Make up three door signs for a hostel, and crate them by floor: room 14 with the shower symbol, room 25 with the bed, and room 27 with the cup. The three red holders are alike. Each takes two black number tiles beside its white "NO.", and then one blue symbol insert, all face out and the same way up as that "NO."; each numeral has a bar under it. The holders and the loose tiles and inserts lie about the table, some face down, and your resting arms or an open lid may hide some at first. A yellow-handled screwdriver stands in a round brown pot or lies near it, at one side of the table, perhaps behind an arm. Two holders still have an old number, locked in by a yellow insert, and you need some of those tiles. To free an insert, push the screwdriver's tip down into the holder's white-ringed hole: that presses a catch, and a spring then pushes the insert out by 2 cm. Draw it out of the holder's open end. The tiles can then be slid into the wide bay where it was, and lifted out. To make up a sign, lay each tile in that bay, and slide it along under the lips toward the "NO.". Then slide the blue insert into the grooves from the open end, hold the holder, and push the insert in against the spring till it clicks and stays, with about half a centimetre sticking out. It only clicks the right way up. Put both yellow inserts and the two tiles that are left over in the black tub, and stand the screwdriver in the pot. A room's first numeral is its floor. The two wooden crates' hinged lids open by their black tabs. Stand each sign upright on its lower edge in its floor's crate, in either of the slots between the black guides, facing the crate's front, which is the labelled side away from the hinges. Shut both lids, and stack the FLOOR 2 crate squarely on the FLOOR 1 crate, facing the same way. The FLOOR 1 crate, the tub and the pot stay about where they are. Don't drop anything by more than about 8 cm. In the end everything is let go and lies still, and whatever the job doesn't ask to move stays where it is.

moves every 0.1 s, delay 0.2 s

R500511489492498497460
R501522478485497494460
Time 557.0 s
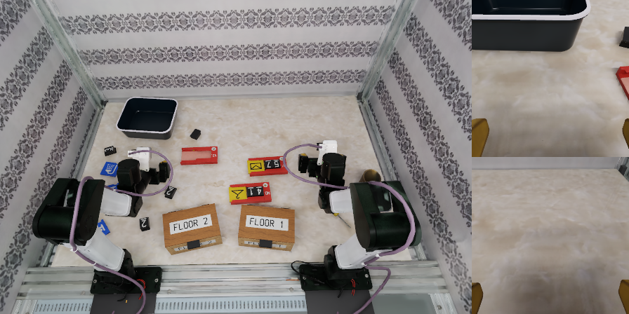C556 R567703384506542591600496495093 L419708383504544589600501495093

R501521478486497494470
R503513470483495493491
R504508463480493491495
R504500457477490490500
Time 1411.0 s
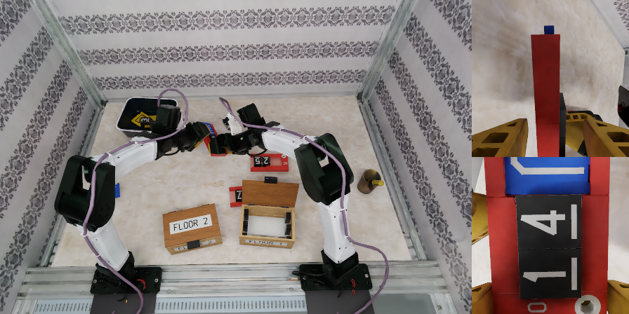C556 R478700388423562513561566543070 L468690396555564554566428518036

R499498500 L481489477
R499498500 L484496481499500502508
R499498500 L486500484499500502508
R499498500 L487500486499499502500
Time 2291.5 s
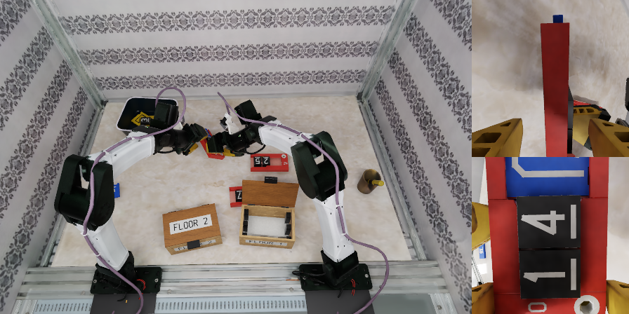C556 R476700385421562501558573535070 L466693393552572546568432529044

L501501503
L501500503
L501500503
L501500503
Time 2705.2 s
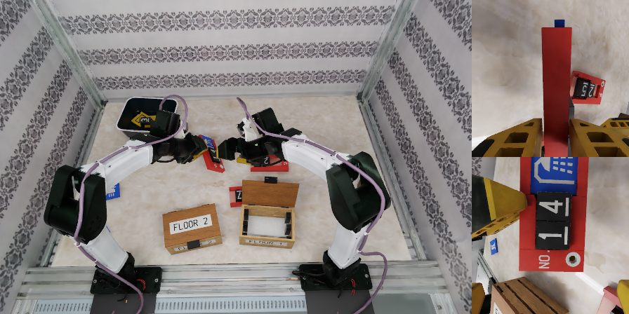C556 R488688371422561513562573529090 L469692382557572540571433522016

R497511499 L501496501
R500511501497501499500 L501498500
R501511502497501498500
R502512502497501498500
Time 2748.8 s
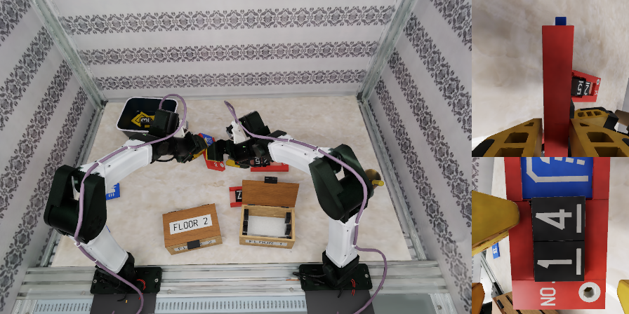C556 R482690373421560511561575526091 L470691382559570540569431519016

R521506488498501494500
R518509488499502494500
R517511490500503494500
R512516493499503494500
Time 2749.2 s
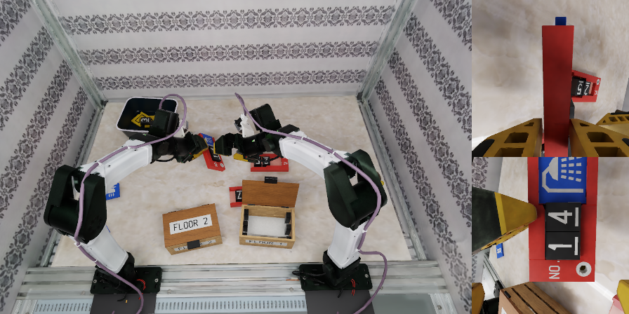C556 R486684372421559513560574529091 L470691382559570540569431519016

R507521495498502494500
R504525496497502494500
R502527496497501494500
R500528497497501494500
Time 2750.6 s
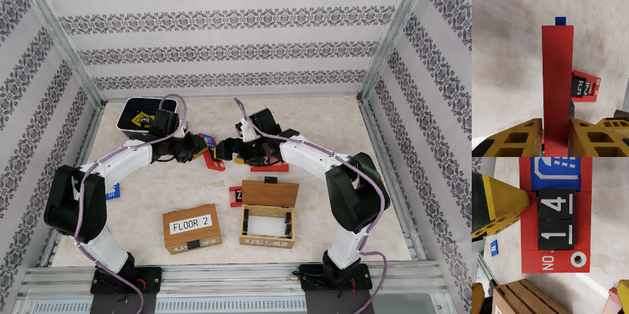C556 R487688370423562514563572528091 L470691382559570540569431519016

R499498502
hold
hold
hold
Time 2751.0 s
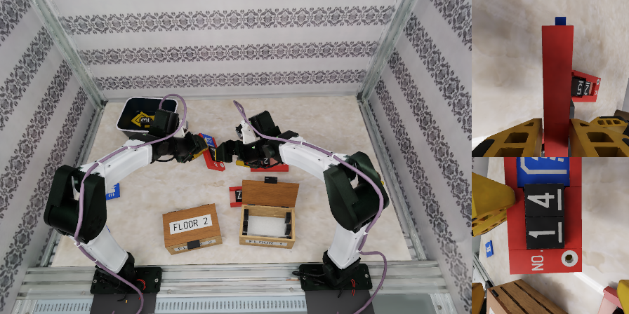C556 R487690370424563514565572527091 L470691382559570540569431519016

R493501502498499502500
R486503504497498503500
R481506505497498504500
R478501504498497504500
R479495504500497505500
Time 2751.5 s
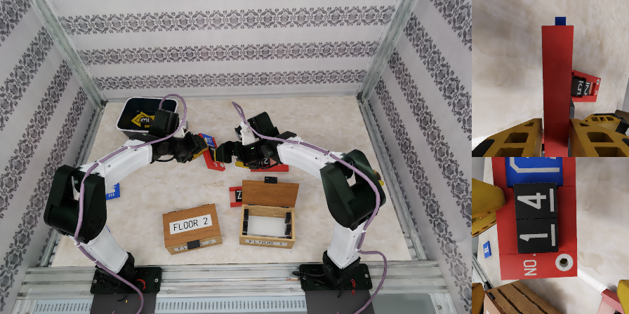C556 R486695371425565512565572524091 L470691382559570540569431519016

R482490505501497505500
R486489505501498505500
R488491503500498505500
R487493501500498504500
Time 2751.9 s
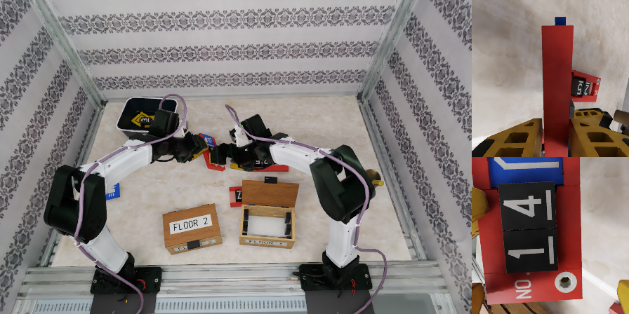C556 R482697372424564511565572524091 L470691382559570540569431519016

R486495500500497504500
R485496500500497503500
R486496500500497503500 L502498501
R487495499500497503500 L503497501
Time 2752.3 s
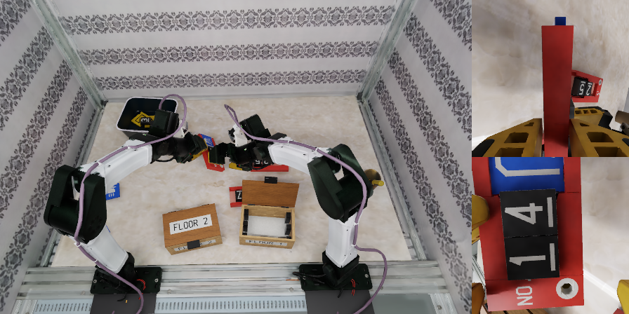C556 R481698372424564510564573524091 L469691382558571540570432521016

R489495498500497503500 L504497500
R493491501501498503500 L503497501
R495489502501499503500 L502498502
R495490502501499503500 L501498502
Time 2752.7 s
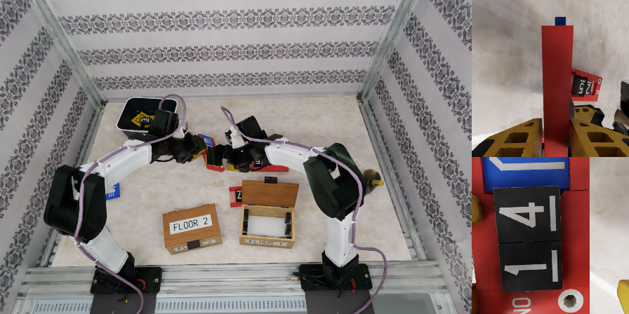C556 R479699371423564509564573524091 L469691382559571539569431520016

R495490501 L500499502
R496492500
R497495499
R498497499
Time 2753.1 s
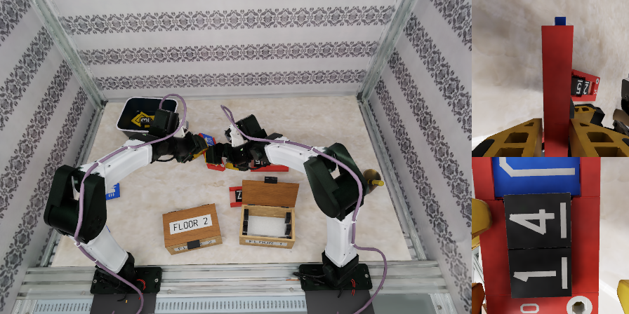C556 R478697372423563510563574525091 L470690382560570540569430519016

R499498499
hold
hold
hold
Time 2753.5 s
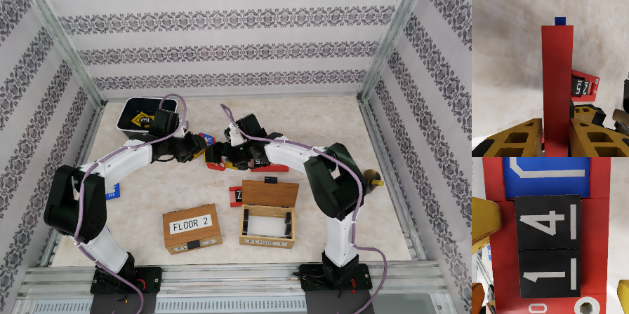C556 R477696372422562509562575525091 L470690382560570540569430519016

R501500500500500500469
R501500500500500500469
R500500500500500500483
R500500500500500500490
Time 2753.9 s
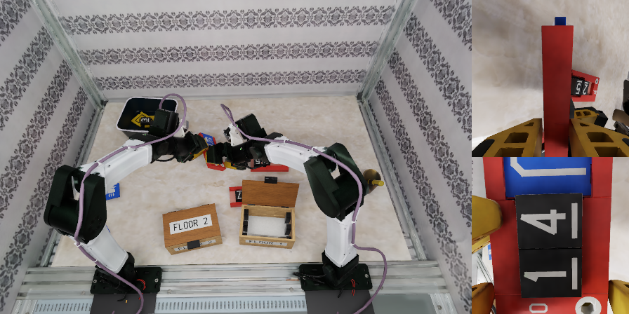C556 R477696372422562509562575525073 L470690382560570540569430519016

R500500499500500500490
R500500499500500500490
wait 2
L499501500500500501522
L499501500500500501522
L499502499500500501515
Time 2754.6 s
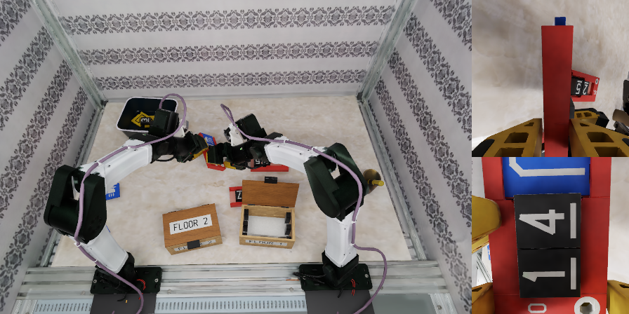C556 R477697372422562509562575525070 L470690383560570540569430519022

L498506497
L497507496497500501500
L497507495497500501500
L490505489495500502500
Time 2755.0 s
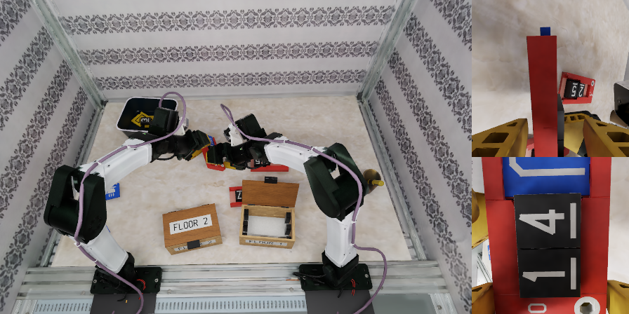C556 R477697372422562509562575525070 L470689384560568541568429517036

L483502482493501503500
L475493476492500503500
L472484473493500503500
L472481475495500502500
L481488479495502502500
L487490488496501502508
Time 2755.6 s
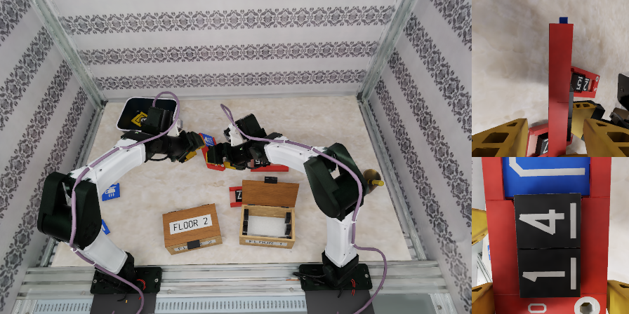C556 R477697372422562509562575525070 L464685379557572540570432522036

L490490494496500502508
L491486499498499501500
L490487501
L494495500
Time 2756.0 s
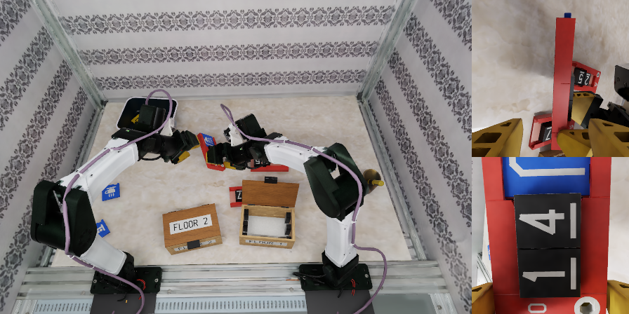C556 R477697372422562509562575525070 L462682377556573538571433524044

L497501499
L501505499
L503506500499501501500
L503508502
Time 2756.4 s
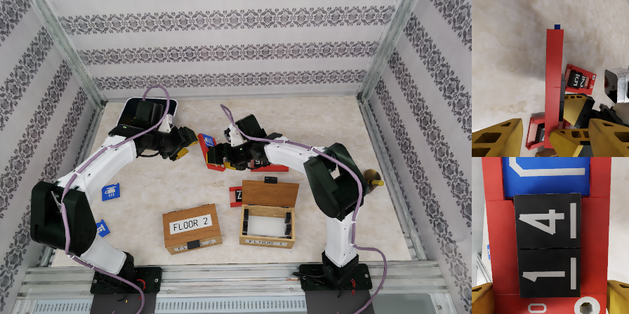C556 R477697372422562509562575525070 L461680378556573539570433524044

L503508502
L503508502
L501509502
L500509502
L500509502
L500508502
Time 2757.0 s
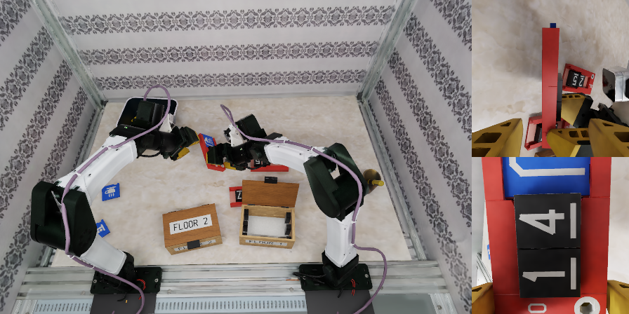C556 R477697372422562509562575525070 L462680378557572539570433523044

L499505501
L499502500
hold
hold
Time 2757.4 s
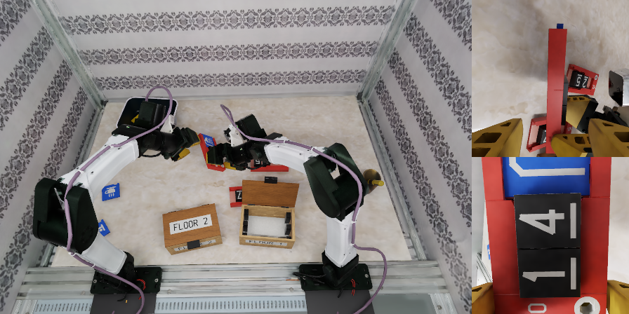C556 R477697372422562509562575525070 L462682379556573538571434524044

L506502505503501498500
L513504511507501496500
L516511511506501496500
L514518506503501497500
L511519504
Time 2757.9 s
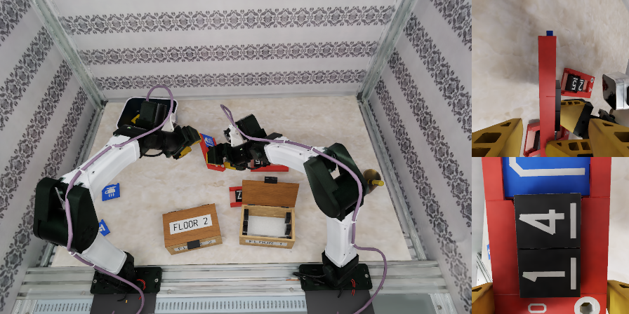C556 R477697372422562508562575525070 L464681381557571541570431520044

L508515503
L505510502
L503510501499500500500
L502512500
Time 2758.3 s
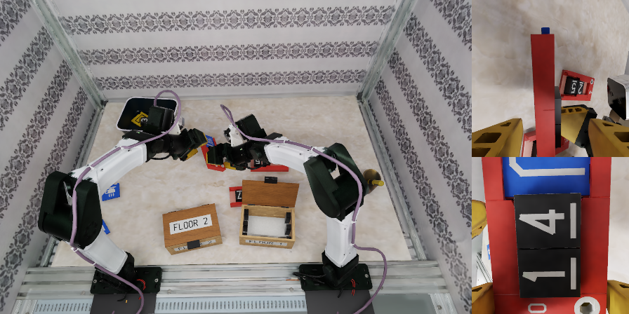C556 R477697372422562509562575525070 L468686382559569542569430518044

L503515499497500501500
L504515498497500501500
L504514498497501501500
L502511498
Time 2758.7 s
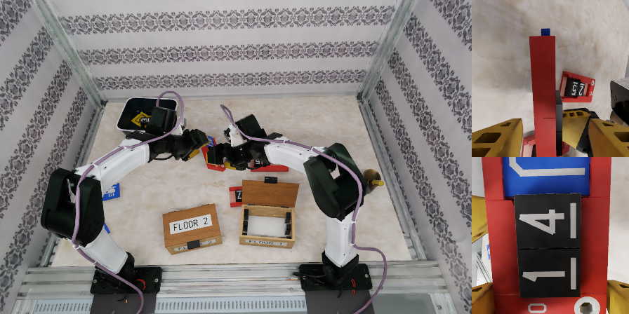C556 R477697372422562508562575525070 L469687383559569542569430518044

L500508498
L499505498
L499504498
L499504498
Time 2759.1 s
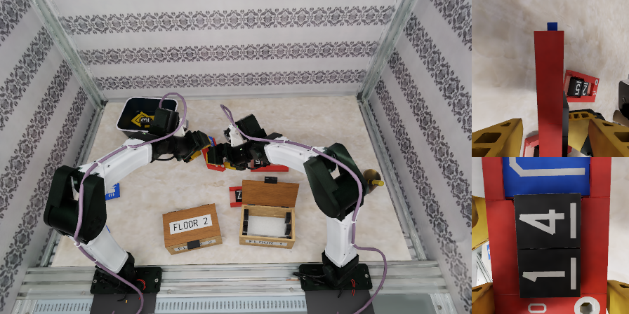C556 R477697372422562509562575525070 L470690383559570540570431519044

L499504498
L499504498
L499504498
L499504498
L500503499
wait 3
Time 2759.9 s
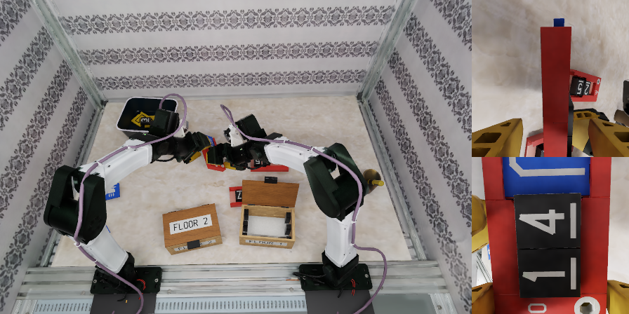C556 R477697372422562509562575525070 L470691382559571540570431520044

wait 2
L500500500500500499464
L500500500500500499464
L500499500500500499481
L500500499500500500493
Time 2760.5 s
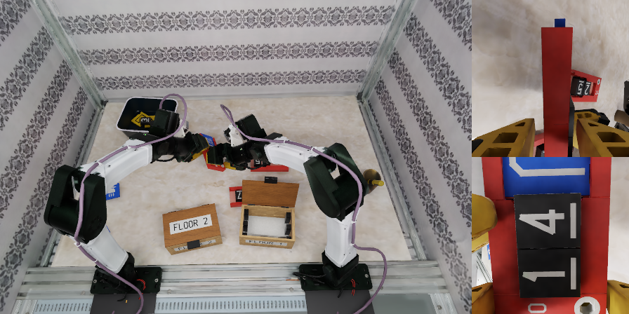C556 R477697372422562509562574525070 L470691382559570540570431519016

L500500499500500500493
L500500499500500500493
hold
hold
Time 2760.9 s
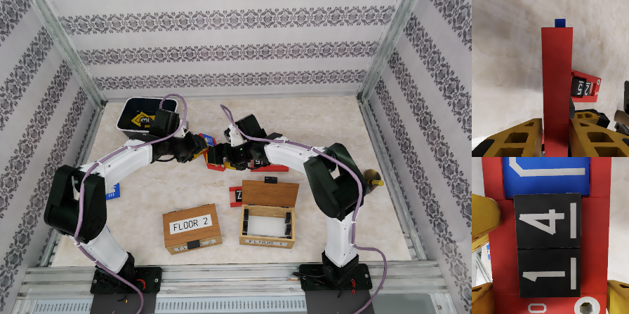C556 R477697372422562509562574525070 L470691382559570540570431519016

R500499500500500500522
R500499500500500500522
R500500500499500500515
R501503498 L501495502
R502504498 L501494502
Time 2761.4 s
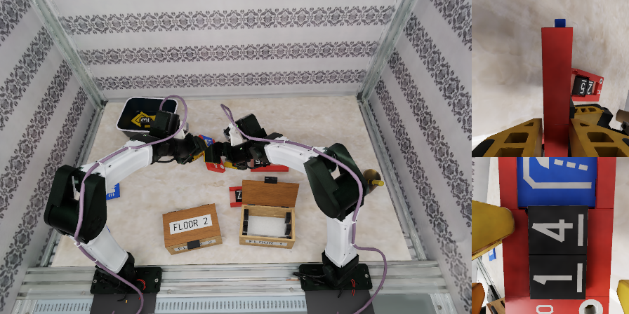C556 R477696372421561510561575527091 L469692381559571539570431520016

R502504498 L501494502
R510501495496499498500 L501495502
R519499492495499497500 L501495502
R528491492496499497500 L501495502
R532485494498500497500 L501495502
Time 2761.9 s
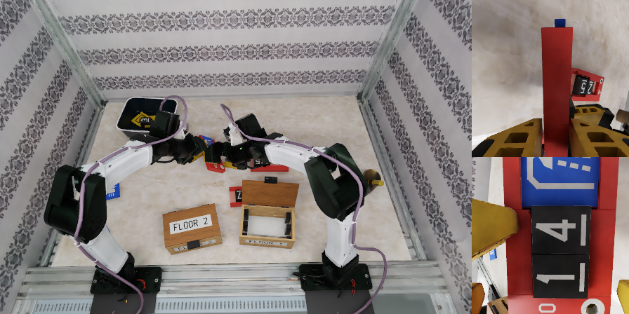C556 R477696372421561509561575526091 L469692381559571539570431520016

R532485494499501497500 L501495502
R525494492498500496500 L501495502
R520501490498501496500 L501495502
R518506490499503495500 L501495503
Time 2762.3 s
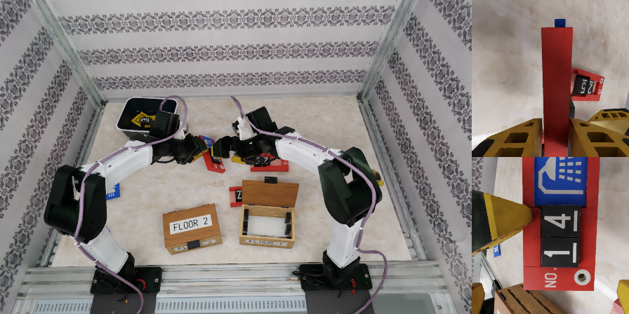C556 R485688373421560512561574528091 L469692381558571539570431520016

R516508491499504496500 L501496502
R510509495499503496500 L500497501
R505512499499503496500
R501516501498503496500
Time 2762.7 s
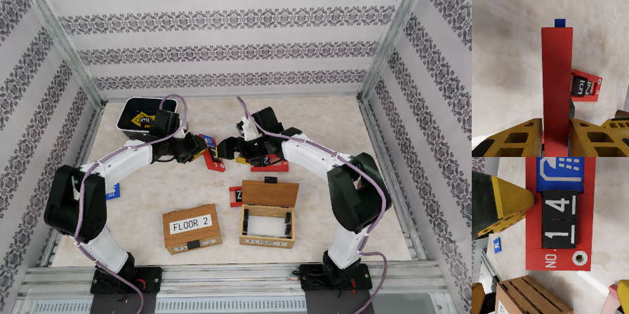C556 R488686370421560512561574529091 L470691382559571540570431520016

R500517501498502496500
R498519502498502496500
R497519501498502496500
R497519502498502496500
R499520502497503496500
R501520503497503496500
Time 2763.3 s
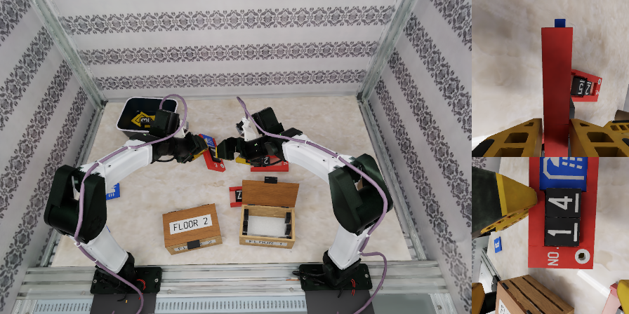C556 R487685369421560512561574530091 L470691382559571540570431520016

R501520503497503496500
R501520503497503496500
R501520502497503496500
R501517501497502497500
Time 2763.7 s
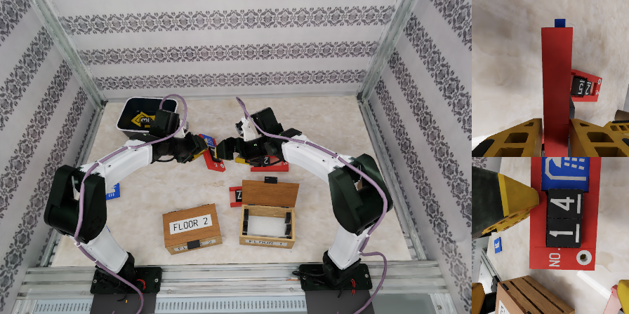C556 R487686370421560513561573530091 L470691382559571540570431520016

R501510500498501498500
R500502501
hold
R499498500
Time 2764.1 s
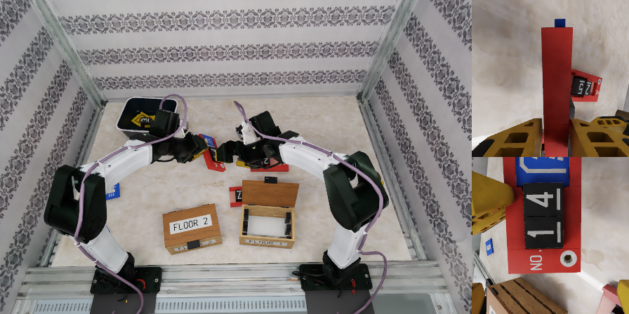C556 R488691370424564513564572526091 L470691382559571540570431520016

R499498500
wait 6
R493501502499500501500
R486503504497499502500
R481506506497499503500
R480504507498499503500
R483500506499499503500
R485496507500499503500
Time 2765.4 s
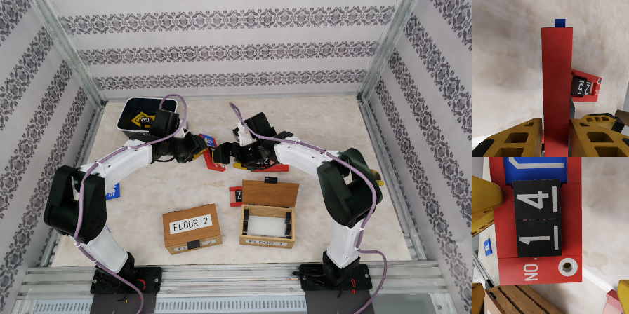C556 R484695370424564510565573524091 L470691382559570540570431519016

R489494507501499503500
R490496505501499503500
R491498503
R490499502
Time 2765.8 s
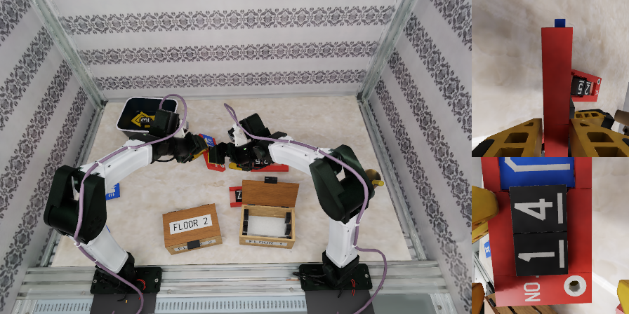C556 R481696371424564509564573524091 L470691382559570540570431519016

R489501502
R492500503
R494498503
R497497504
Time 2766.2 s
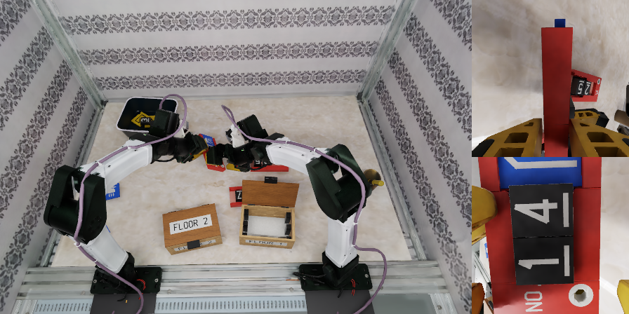C556 R478697370423563508563574524091 L470691382559570540570431519016

R497496504
R498496503
R498497503
R498496503
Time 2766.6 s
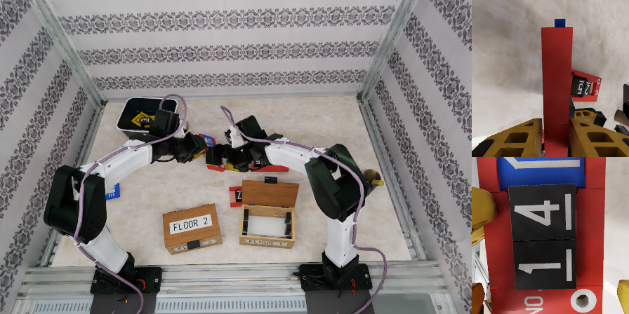C556 R478697371423563509563574524091 L470691382559570540570431519016

R498497503
R498497502
R499498501
hold
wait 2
